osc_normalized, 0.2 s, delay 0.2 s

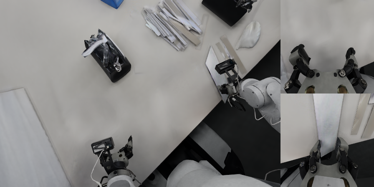R 145 -408 14, 22 -8 -97, -34 -94 0, 50. L 318 108 118, 56 -26 -79, -42 -91 0, 119. Camera 350 -67 853, 5 -5 -100, -70 -71 0

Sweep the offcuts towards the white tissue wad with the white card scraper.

[-0.010, -0.001, 0.003, 0.001, 0.000, 0.005, -0.19, 0.000, 0.000, 0.000, 0.000, 0.000, 0.000, -1.00]
